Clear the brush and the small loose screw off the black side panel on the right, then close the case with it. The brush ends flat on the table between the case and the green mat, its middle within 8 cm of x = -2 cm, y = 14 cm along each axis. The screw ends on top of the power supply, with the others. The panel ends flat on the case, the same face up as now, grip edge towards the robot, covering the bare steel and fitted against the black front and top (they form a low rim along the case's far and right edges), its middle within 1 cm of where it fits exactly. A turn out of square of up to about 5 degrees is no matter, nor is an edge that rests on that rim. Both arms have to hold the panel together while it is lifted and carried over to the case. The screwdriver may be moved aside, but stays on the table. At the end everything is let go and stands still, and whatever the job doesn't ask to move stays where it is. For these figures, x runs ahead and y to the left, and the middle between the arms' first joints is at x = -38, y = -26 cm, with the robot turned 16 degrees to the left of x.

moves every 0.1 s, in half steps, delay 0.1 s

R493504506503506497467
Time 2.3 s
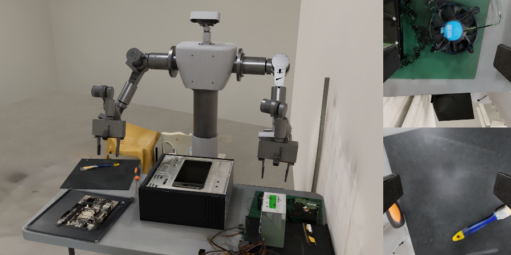C520 R395702701495596473403502525094e395687768 L594700632496600500403496525094e615673685

R489502505503512495466 L499496496
R473512517510526489485 L499498496
R460522529515538486500
R451524533516544483500
R447528536520550481500e478492503
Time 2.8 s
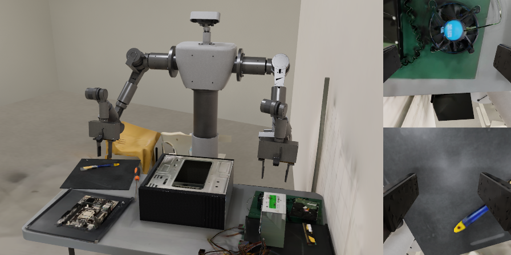C520 R388706707499599484412506547060e394686769 L594700632496600500403496525094e615673685

R445528536520550481500e474490502
R443526537520550483500
R445528536520550483500
R447528536520548481500
R449530535518548481500
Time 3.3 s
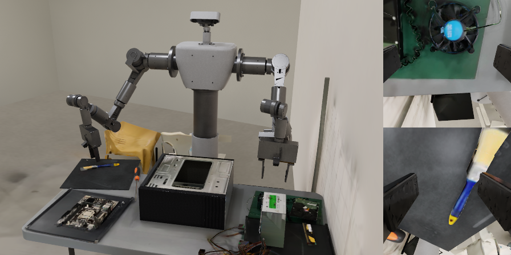C520 R373715719514599503447505585060e390684770 L594700632496600500403496525094e615673685

R452530531518546483500
R476538518510526489500
R499542504501508498500
R508524498
R504504493e498500507
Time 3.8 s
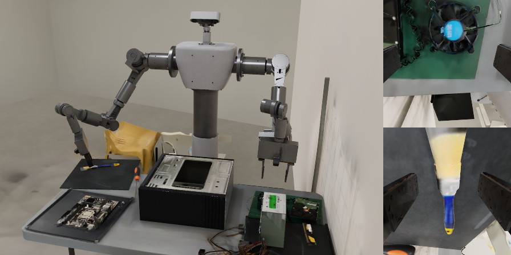C520 R366725726526596509472499596060e387684772 L594700632496600500403496525094e615673685

R500496492e493498504
R499494494
R502496493
R502496491
R500496492
R500496494
R502496493
R502496491
R500496492
R500496492
R502496493
R511506495
R519518501
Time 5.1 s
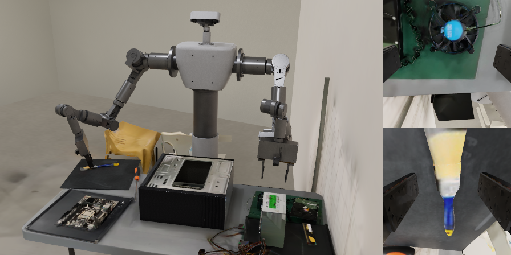C520 R366726726525596509473498596060e387684773 L594700632496600500403496525094e615673685

R515520500
R508518498
R505512497498498500460
R505510497498498500460
R503504497498498500460
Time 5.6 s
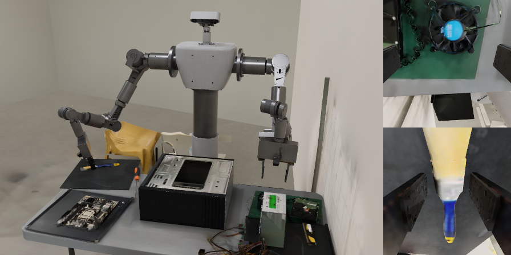C520 R368731726525597508472499596037e390686775 L594700632496600500403496525094e615673685

R501500496498500500469
R507498494498498499469
R501494496498498500469
R501496496
R501498496
R501498496
R501498496
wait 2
R500466485
R502434475
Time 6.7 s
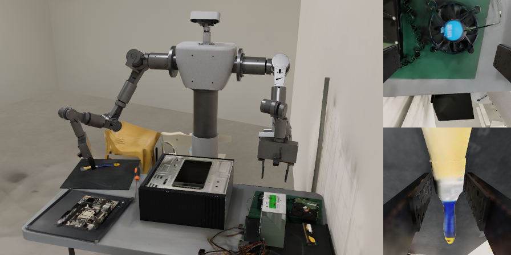C520 R369730726525597508472499596032e390685774 L594700632496600500403496525094e615673685

R502426442
R502432417
R501450430
R501470454
R501486481
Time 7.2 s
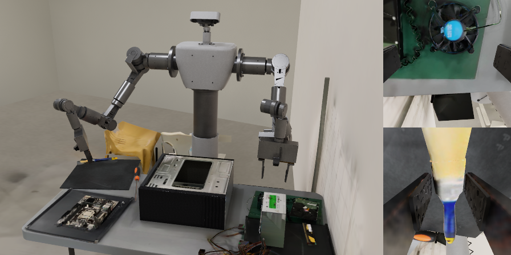C520 R369714711525597507472500596032e386679759 L594700632496600500403496525094e615673685

R500494494
hold
hold
hold
R514494488 L486488503498506500461
R525488477498502499490 L473476507498510499461
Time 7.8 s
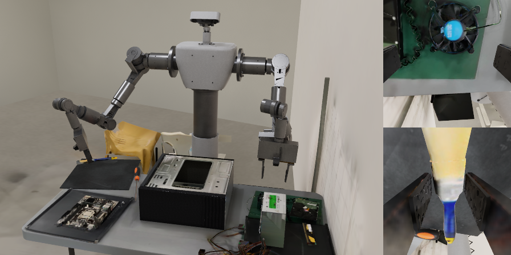C520 R370713709525597507472500596032e386677757 L594700632496600500403496525094e615673685

R554472453496504499490 L443454512495522497480
R576460433494504500490 L418436517491534496500
R592454421493502498490 L399438523489540497500
R592452421493504498490 L394450531491540496500
R593450419494504500490 L388464539490542494500
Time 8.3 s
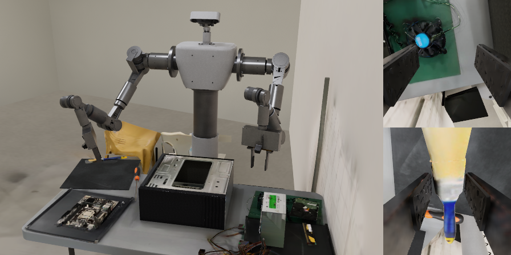C520 R387704694526596503476504597032e398674744 L574687636498600493414501550055e603668680

R594450416494504500490 L379476545488546495500e452480491
R594450416491504498490 L378482547488546495500e460478489
R594450416491504498490 L382484548488546495500
R598452422494504500490 L380482547488546495500
R601454425492504500490 L378482547488546495500
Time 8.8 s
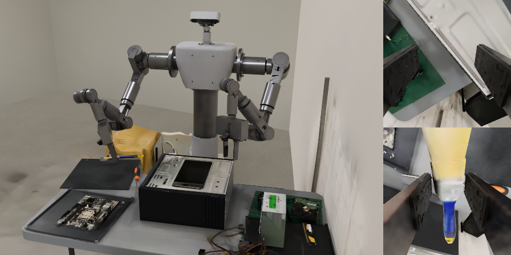C520 R412692673527596496481510598032e416667729 L543681649499599484442512581055e588662679

R610464444491504498490 L378482547488546495500e450452484
R615476465491506498490 L382482546489544497500e452446481
R625486481491506498490 L387482543488544495500
R632492493491506498490 L389482544488542495500
R636496499491506498490e579516528 L420486533493528498500
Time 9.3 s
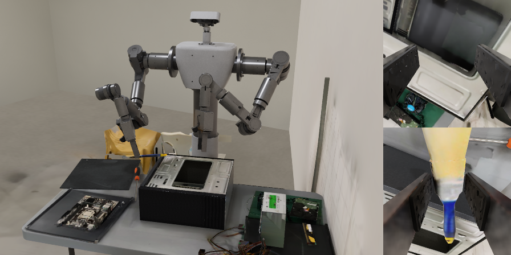C520 R442685662527595487487518598032e437662724 L511676661495597475481524595055e573651677

R636496499491506498490e567514530 L449492519496518499500
R628496499492504500490 L477496508498508499500
R622496500492504500490 L495498503
R589498500494504500490
R554498501e497508505
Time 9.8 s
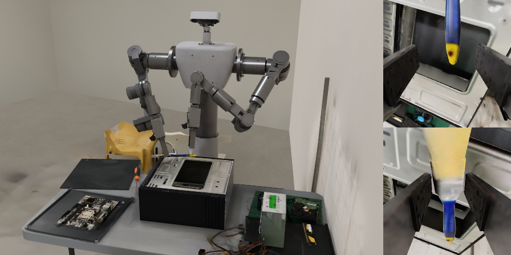C520 R473684661527594478492524597032e456664731 L502675664493596473492527596055e567647678

R525498500e477510498
hold
hold
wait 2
L498522499
L496544499502500501500
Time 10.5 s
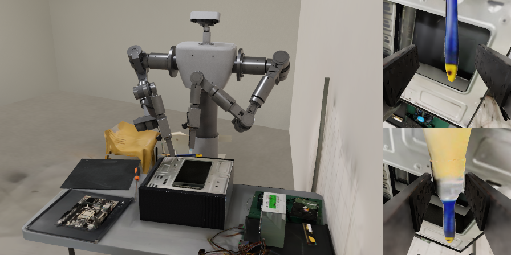C520 R480684661526594477493525597032e456665732 L501675665492596473493527596055e567647678

L497544497
L498538492
L498528492500500500460
L500518494500500500460e500520516
L500508498500500500464e496516516
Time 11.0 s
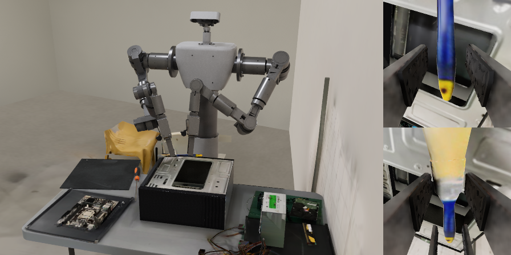C520 R480684661526594477493525597032e456665732 L500684663491596474492526596029e570651679

L500504500500500500479
L500500500500500500479
L500500500500500500479
R500500500498500499521
R500498500498500499521
R494476508500500500516e468496481
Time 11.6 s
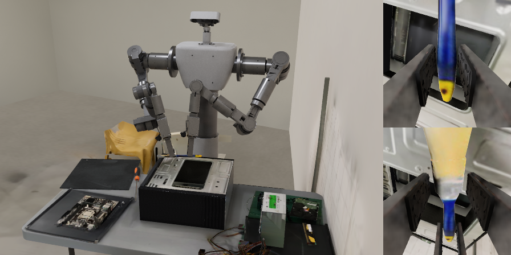C520 R480684661526594476493526596044e455666732 L500685663491596473492526596010e569653681

R487454514e457486468
R445468520498496509478 L515500494502494501500
R412488528497492513478 L529500491505488503500e513520509
R392516531496490517494 L564500478512472507500e534532506
R380534532497488521500e397534516 L593500468519458512500
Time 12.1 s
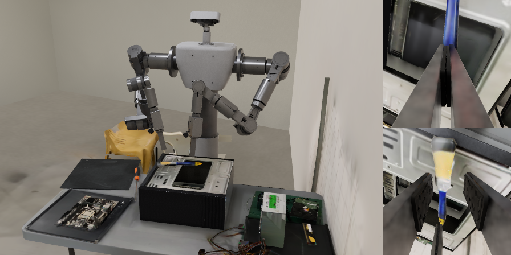C520 R467678666522595476488527595030e443666728 L505685662491597476485522596000e572656682

R375542536497488521500e393536525 L613502459522448515500
R376540533497488521500 L620502460523446517500
R375542536497488521500 L628502458525444516500e589528486
R379540535497488521500 L623500457524446515500e591518483
R381542542499488519500 L627498454524446515500
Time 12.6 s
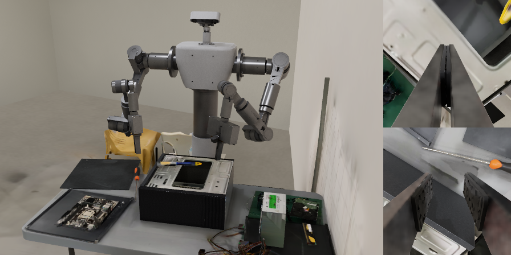C520 R434687675506596474470526592030e418675736 L535685651484598492439497579000e591665681

R385540550500490515500 L625500456525444516500
R392540562503492512500 L611516466522450515500
R398540569504492509500 L596530478517458512500
R405542580507494504500 L563566505512474507500e568544541
R409542589511498501500 L537596524507488502500e563558562
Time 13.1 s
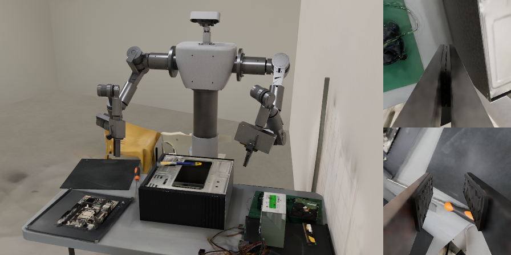C520 R406698691498597476458521588030e396681755 L564690642473596502413475543000e608672684

R412542594512498499500 L520618538
R413542596512496499500 L511626545
R413540596510496499500 L510622547
R415540596510498499500 L509618545
R416540593513498501500 L506582532
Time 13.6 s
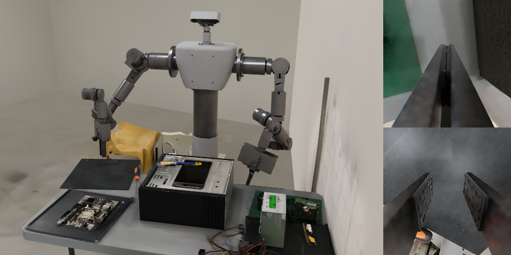C520 R384708715499599485455513588030e381683781 L568720652472596503412474539000e620686704

R415540596513496501500e449478610 L506554523
R416540593512496499500e454474611 L502528510e497512528
R413540598512498499500 L501516504e490508517
R415540596512498499500 L498508500500498500538
R415540596512496499500 L500506500500498500538
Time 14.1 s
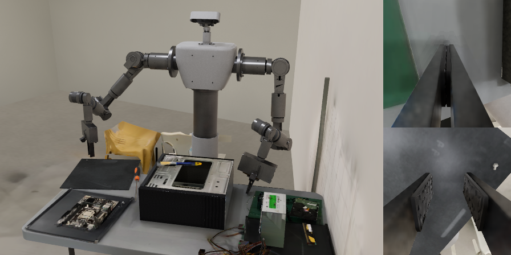C520 R361719740500600496451504587030e370678808 L569731656473596503412474539007e623690713

R445548561508498500500 L500502500500500500524
R476554529
R495534512
R499510504
hold
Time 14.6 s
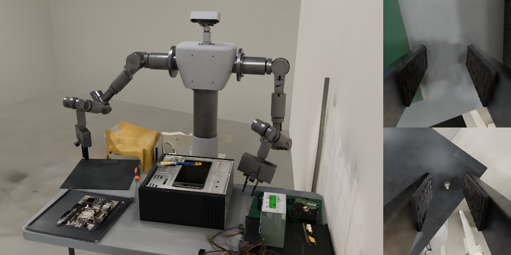C520 R351728751501600500451500587030e368674821 L569731656473596503411474539038e623691714

hold
L504460493
L510418483499498496500
L502392467498494492500
L494384458499492490500
L491382455499492490500
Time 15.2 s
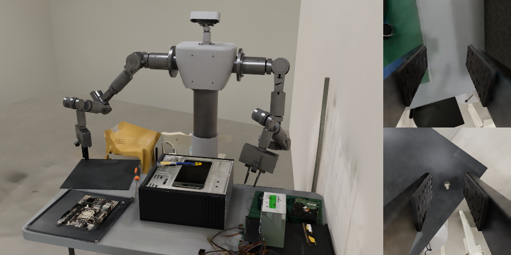C520 R351729751501600500451500587030e368674821 L570714651477597502409478535038e617685702

L490380453499494490500
L474396463498504490500
L459412477496514491500
L429442497495534495514
L406470513493550498514
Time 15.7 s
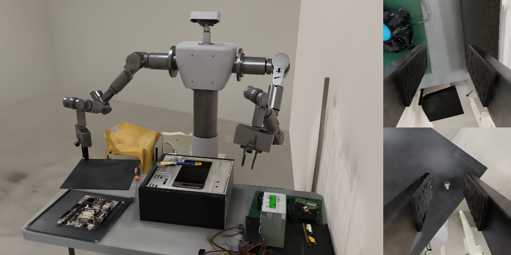C520 R351729751501600500451500587030e368674821 L563688643486599501410487541043e602669682

L393486525491558498500
L388492530491562498500e474462471
L387494533493562498500e475454465
L388494532493564498500
L388492530491564498500
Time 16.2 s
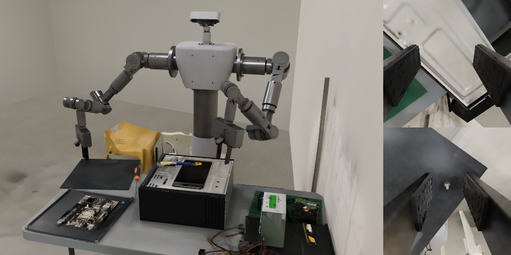C520 R351729751501600500451500587030e368674821 L534685650489599501445493583052e592659675

L388492530491562498500
L390498530493556498500
L394502529493550498500e444446489
L421514522496528499500e462464495
L450524513498508500500
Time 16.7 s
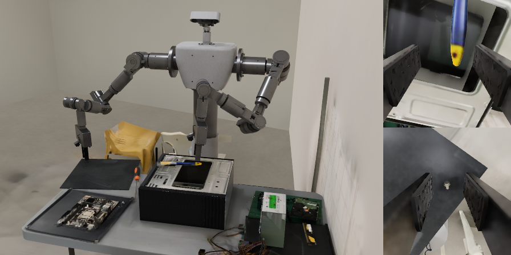C520 R351729751501600500451500587030e368674821 L508685657491600500492499600052e578647672

L477516506
L494504501
hold
hold
L497510505
L497518511500498500500
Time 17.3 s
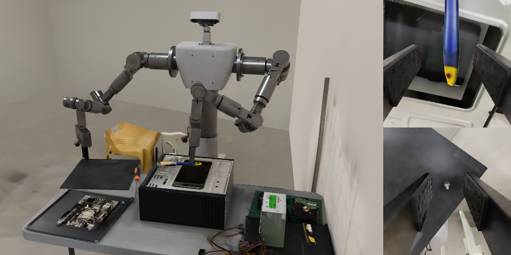C520 R351729751501600500451500587030e368674821 L502688659491600500495500600052e575646673

L498524509
L499528502
L498530500
L498528500
L498520500502500500460
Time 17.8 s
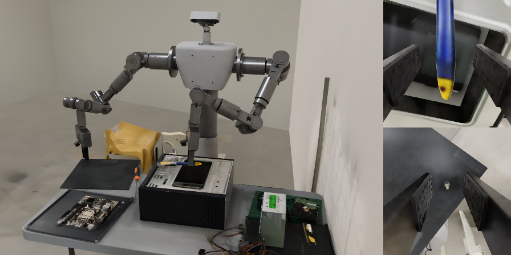C520 R351729751501600500451500587030e368674821 L500694661491600500495500600052e575649675

L500514498500500500460
L500506500500500500467
L499502502500500500478
L498502500500500500478
L500502500500500500478
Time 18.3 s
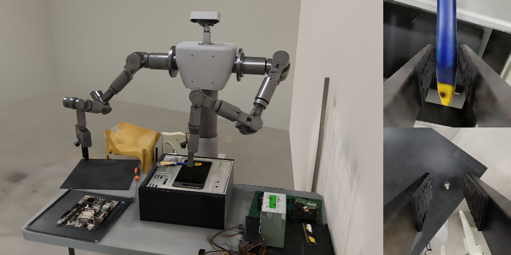C520 R351729751501600500451500587030e368674821 L500696660491600499495501600022e575650675

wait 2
L504474501
L510446499
L518444499
L522454499
L514474499
L504492499
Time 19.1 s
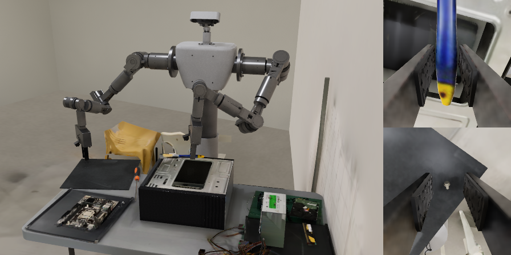C520 R351729751501600500451500587030e368674821 L503686661490600499496500600022e576647673

hold
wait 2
L515500494502492501490
L532500490505484503490
L569502479507466504490
L597502467510452506490
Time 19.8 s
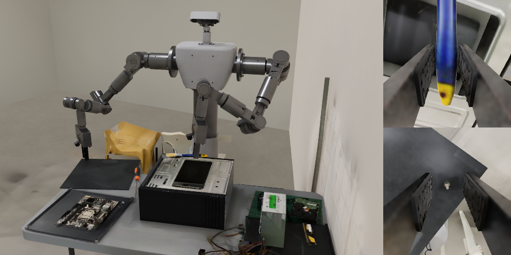C520 R351729751501600500451500587030e368674821 L509685659488599501485498599022e580649672

L614502463512446507490
L618500462512442507490e597540498
L620502461512440507490e596536503
L622502459512442507490
L622504461513442509490
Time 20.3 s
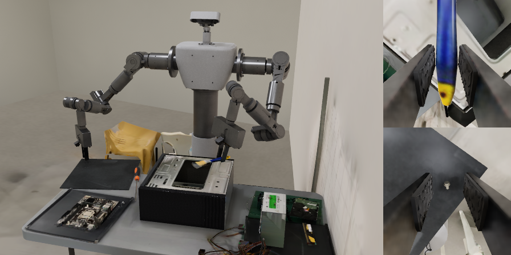C520 R351729751501600500451500587030e368674821 L535684650481598503442486580022e600659672

L620502461513442509490
L601522475510452506490
L580542488507462504490
L549576513505478503490
L528602530502490501490
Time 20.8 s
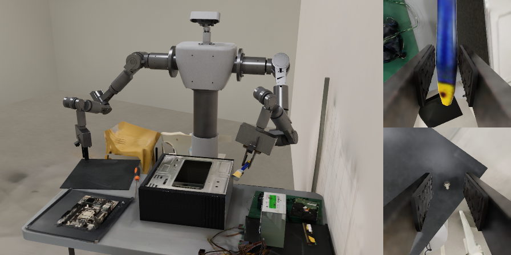C520 R351729751501600500451500587030e368674821 L565691643473596503413475542022e620670681

L515616542e528568588
L511620543e523562591
L507616544
L508610541
L507580529
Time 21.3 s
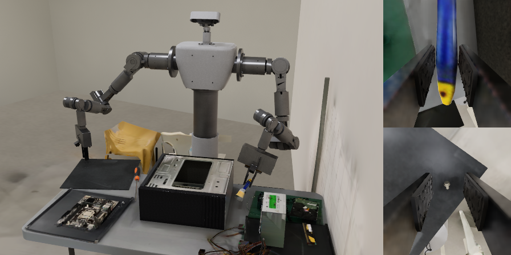C520 R351729751501600500451500587030e368674821 L568721652472596502412473539022e628685701

L505550519
L500526508
L499514502
L500508500500500500516
L500506500500500500516
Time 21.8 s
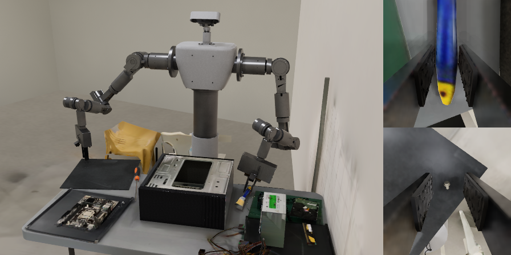C520 R351729751501600500451500587030e368674821 L568731656472596503412473538024e631688710

L498502500500500500512e489504505
Le488502503
hold
hold
hold
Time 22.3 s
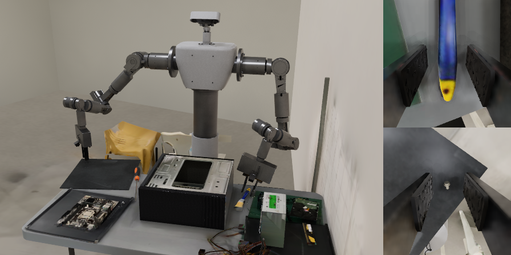C520 R351729751501600500451500587030e368674821 L568731655472596502412474539037e631688710

R507502502 L506464492500500498500
R514504505 L511428487501498496500
R509510504 L503406472500494494500
R502516501 L495394462500494492500
R500516500 L491388457498494490500
R500512500 L491388457498492490500e432444418
